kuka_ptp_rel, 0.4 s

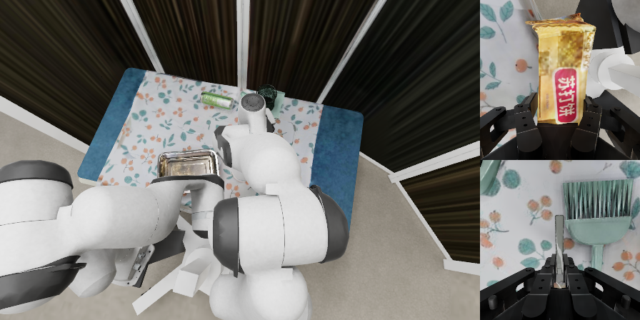R joints 7 17 8 -132 -4 150 27, 513 -107 86, 2 1 -100, -80 -60 -2, 8. L joints -36 9 -27 -148 9 156 -6, 193 -151 77, 0 -1 -100, -94 34 0, 54. Camera 151 -162 1025, 28 7 -96, 24 -97 0

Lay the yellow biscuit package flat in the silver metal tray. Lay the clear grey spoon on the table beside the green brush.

R: PTP_REL {A1 0.78, A2 7.94, A3 -0.71, A4 1.13, A5 -3.77, A6 6.69, A7 -3.96}
R: GRIP(0.1)
L: GRIP(13.9)
